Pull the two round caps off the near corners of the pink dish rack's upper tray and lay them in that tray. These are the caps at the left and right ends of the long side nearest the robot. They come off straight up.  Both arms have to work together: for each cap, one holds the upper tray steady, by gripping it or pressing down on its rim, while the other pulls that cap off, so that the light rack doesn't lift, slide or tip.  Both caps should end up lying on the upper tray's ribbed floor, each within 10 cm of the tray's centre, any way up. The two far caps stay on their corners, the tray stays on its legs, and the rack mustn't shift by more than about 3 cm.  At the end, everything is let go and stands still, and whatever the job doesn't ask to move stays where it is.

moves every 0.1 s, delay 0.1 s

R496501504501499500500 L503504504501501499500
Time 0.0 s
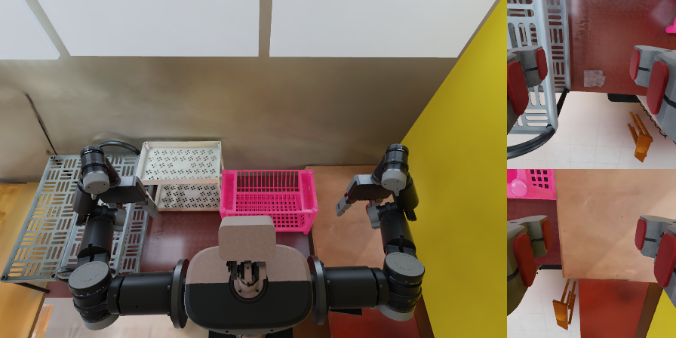C557 R598775378500600502600500502106e621722354 L384771370499600501600501504106e365719345

R495502509502499501500 L510508507502503498500
R494503511e512493497 L511508507501503498500e488498495
R494503511501500500500e514490496 L511508508501502498500e485495494
R499502507 L506506505
R498502507502500500500 L508506505502503499500
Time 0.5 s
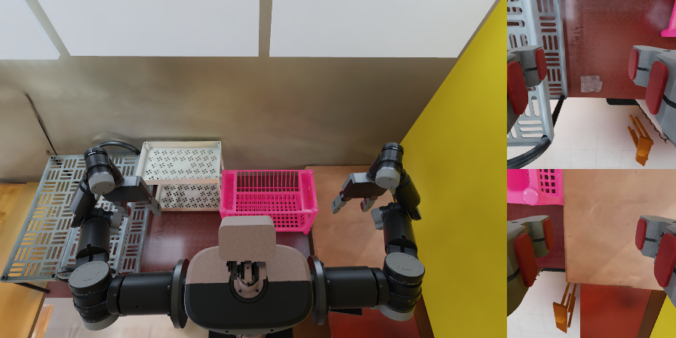C557 R594776381498600504600502505106e623720353 L387775374500600504600500502106e362719344

R494502509502498501500e505497498 L511508507502504498500
R493503510502498501500e504496499 L512508507502504497500e494503496
R495502511502499500500 L512508506502504497500e493502496
R494502510502499500500 L510508506502504498500
R493503510502499501500 L512508507502504498500
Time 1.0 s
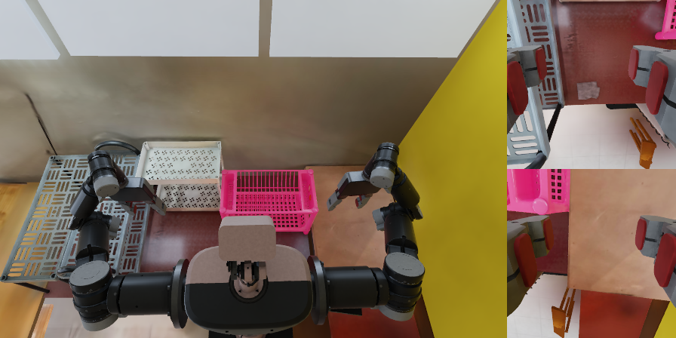C557 R590778386496600507600503509106e623720353 L390779377503600507600497496106e360721342

R493503511502498501500 L512508507502504498500
R495502509 L510507505501503498500
R495502508501499500500 L510506504501504498500
R493502509502497501500 L511506504502505497500
R493502510502497501500 L512506504502504497500
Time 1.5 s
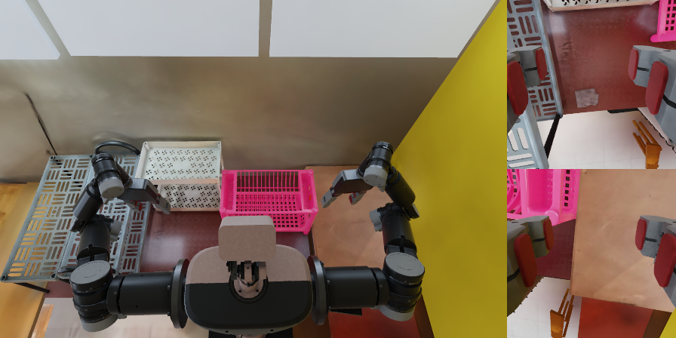C557 R585779390493599509599505514106e621720354 L394782381506599510599495489106e360724342

R493503510501498500500 L511506504502504498500
R493503510501498500500 L511505504502505498500
R492502510502498501500 L511505504502505497500
R493502510502498501500 L511505505502504497500
R495501508502498500500 L510505503501504498500
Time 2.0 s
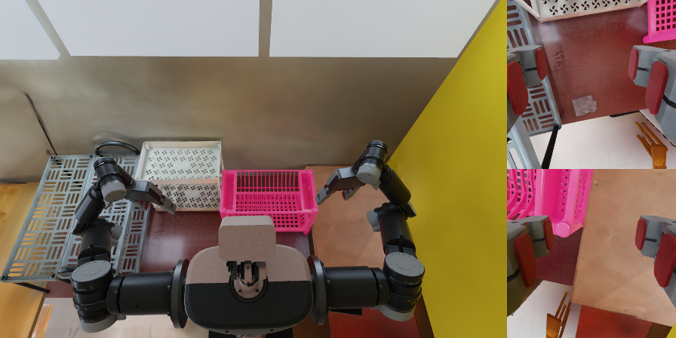C557 R579781395491599511598507520106e619721355 L398785384510599513598492482106e360727340

R494501508502498500500 L510504502501504498500
R492502509501497501500 L510503503502504498500
R492502509501497501500 L510503503502505497500
R492502509502497501500 L511504502502505497500
R492502510502496501500 L511504502502504497500
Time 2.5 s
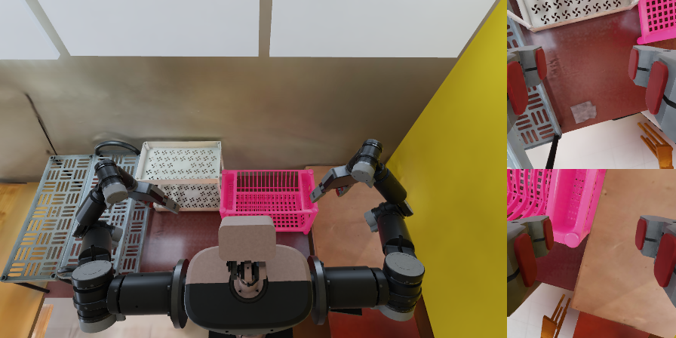C557 R574782398488599512596508525106e617721356 L401787386514598515596490475106e360730339

R493502510502497500500 L510504502502505498500
R492502509502497500500 L510503502502505498500
R494501507501497501500 L509502502501504498500
R494501507501498501500 L509502502501504497500
R492501509502497501500 L511502502502504497500
